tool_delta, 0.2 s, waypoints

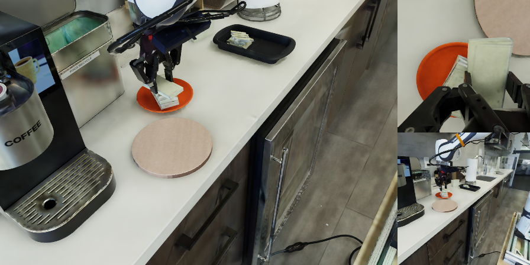R -113 500 712, 1 100 1, -68 2 -73, 47. Camera 790, -3 68 73, 100 5 0

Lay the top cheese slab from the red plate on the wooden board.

R527518497499499428461
